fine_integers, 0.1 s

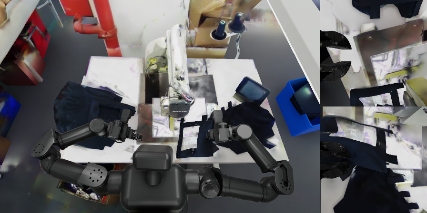R 309 -339 163, 30 1 -95, 1 -100 0, 9. L 298 109 155, 17 -38 -91, -25 -91 33, 30. Camera -126 -27 1260, 51 0 -86, 0 -100 0
30870,-33945,16273,-31020,-206,-4767,898,29842,10874,15545,27421,-2999,2993,2979

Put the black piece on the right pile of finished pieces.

33186,-37177,19116,-30961,-228,-5712,0,29864,10874,15569,27419,-3004,2992,2960
